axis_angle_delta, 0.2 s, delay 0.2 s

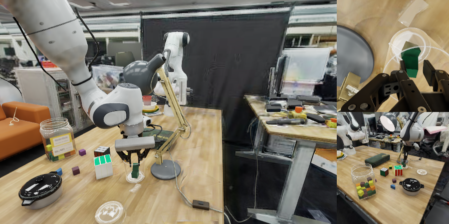R 606 -58 71, 11 9 -99, -65 76 0, 32. Camera 144 -467 493, 84 46 -30, 48 -88 2

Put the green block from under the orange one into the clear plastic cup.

position: -0.7 -0.3 4.7; rotation: 0.21 0.80 -0.57 0.4; gripper: 3.6
